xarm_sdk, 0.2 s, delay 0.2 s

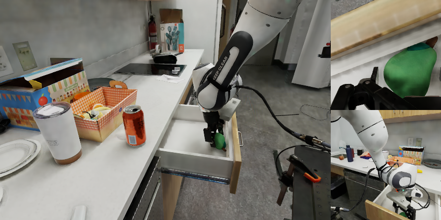R 484 -171 58, -25 -8 -97, 5 99 -10, 88. Camera 307 501 571, 49 -74 -47, -84 -54 -4
arm.set_servo_cartesian([484.2, -171.2, 58.2, -174.3, -13.9, 175.5])
arm.set_gripper_position(850)

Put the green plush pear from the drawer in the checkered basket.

arm.set_servo_cartesian([484.1, -171.2, 58.2, -174.2, -13.9, 175.4])
arm.set_gripper_position(465)
